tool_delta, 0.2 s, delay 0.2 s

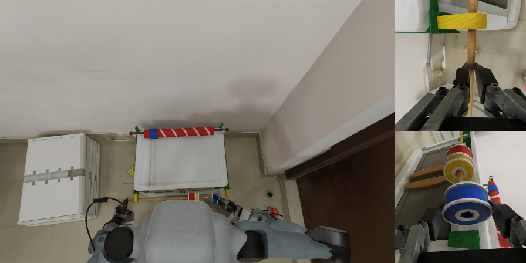R 116 1276 113, -87 16 46, -6 -97 23, 61. L -371 1293 104, 6 71 71, 3 71 -71, 10. Camera 1568, 1 93 37, 100 -2 0

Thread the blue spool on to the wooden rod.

R491491502497501501459 L500500500500500500490
